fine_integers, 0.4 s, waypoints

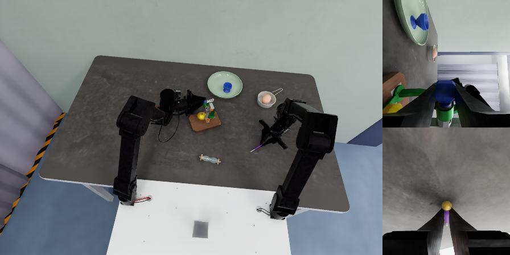R 299 -272 15, -27 37 -89, -82 -58 1, 7. L 452 27 116, 38 -92 -7, 1 -8 100, 26. Camera -181 40 911, 52 3 -86, 9 -100 1
29936,-27157,1452,-25474,13169,6134,686,45201,2747,11578,16267,3057,3159,2583

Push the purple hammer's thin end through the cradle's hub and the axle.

29933,-27050,3903,-25484,13121,6011,0,45203,2711,11601,16262,3050,3169,0
